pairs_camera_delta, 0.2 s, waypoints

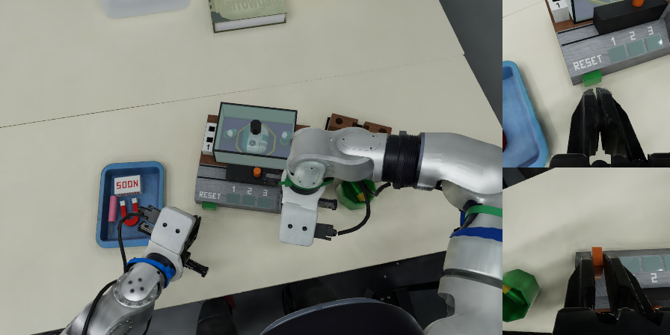R 68 74 630, -5 52 85, -99 -15 3, 8. L -94 91 636, 35 -48 81, 90 42 -13, 0. Camera 686, 0 -35 -94

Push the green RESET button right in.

R: position x=-9 y=+3 z=-23 rotation rx=-0.5 ry=-2.5 rz=-0.3 grip=-8 | L: position x=-1 y=-8 z=-44 rotation rx=+1.2 ry=-4.5 rz=-8.9
